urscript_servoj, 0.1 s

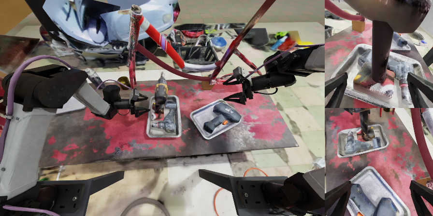R joints -13 120 74 -43 -48 -87, 387 -311 245, 18 72 -67, 97 -26 -2, 89. L joints -16 156 65 61 63 13, 387 80 126, 13 -97 -23, -95 -19 24, 89. Camera 103 -2 641, 44 -1 -90, -2 -100 1
servoj([-0.2250, 2.0987, 1.2967, -0.7556, -0.8329, -1.5228]) # right
rq_move(3) # right
servoj([-0.2863, 2.7187, 1.1280, 1.0716, 1.0938, 0.2262]) # left
rq_move(2) # left

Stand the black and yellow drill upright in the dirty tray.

rq_move(0) # right
servoj([-0.2440, 2.4715, 0.9488, 0.9234, 1.0356, 0.3359]) # left
rq_move(1) # left
